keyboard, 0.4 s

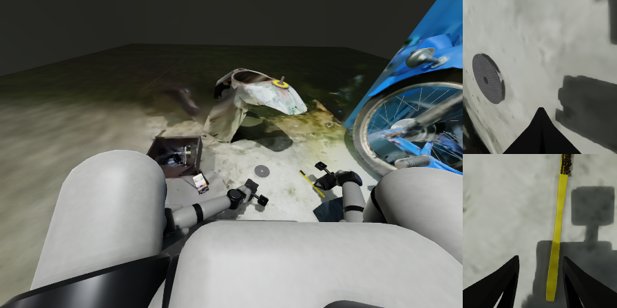R 518 676 395, -16 93 33, 89 -1 46, 39. L 132 689 368, 42 77 48, -50 64 -59, 0. Base. Camera 739, 1 73 68, 100 -1 0

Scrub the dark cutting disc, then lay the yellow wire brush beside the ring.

R> d14 f29 s1 k2 e4
